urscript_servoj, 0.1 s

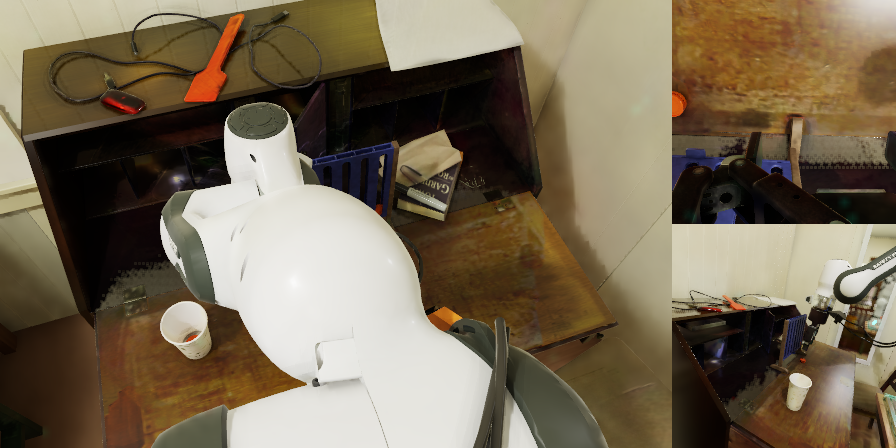R joints 13 -11 -20 -144 -4 140 -5, 472 -54 164, 11 2 -99, -2 100 2, 88. Camera -4 4 908, 55 -20 -81, -34 -94 0
servoj([0.2269, -0.1834, -0.3548, -2.5150, -0.0618, 2.4511, -0.0957])
rq_move(0)

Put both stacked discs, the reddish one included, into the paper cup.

servoj([0.1959, -0.1372, -0.4002, -2.5085, -0.0609, 2.5306, -0.1479])
rq_move(1)
